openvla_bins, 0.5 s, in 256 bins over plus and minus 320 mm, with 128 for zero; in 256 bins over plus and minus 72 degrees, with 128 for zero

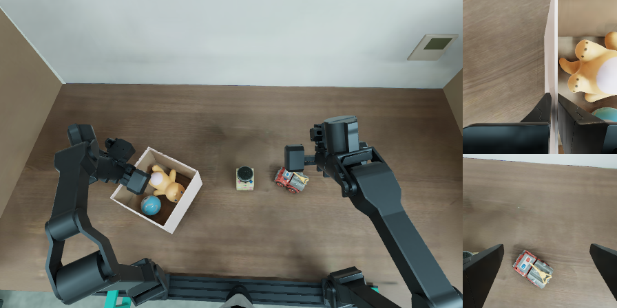R 218 -11 671, -2 -25 97, 100 -6 1, 86. L -300 60 777, 18 17 97, 89 40 -23, 1. Camera 832, -2 -45 -89

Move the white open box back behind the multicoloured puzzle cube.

128 128 128 128 128 128 255 142 86 119 128 120 111 0
